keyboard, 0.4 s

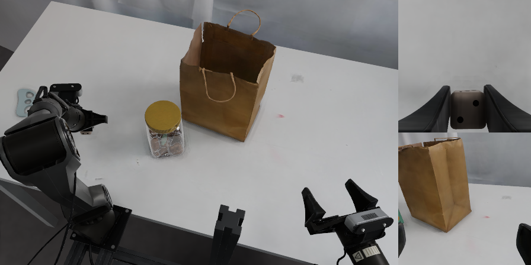R 278 701 271, -27 12 96, 96 16 25, 100. L -313 835 517, 4 91 40, 100 -4 0, 29. Camera 909, 0 86 51, 100 -1 0

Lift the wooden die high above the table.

L> d27 r35 s14 k2 q4 l4 x29
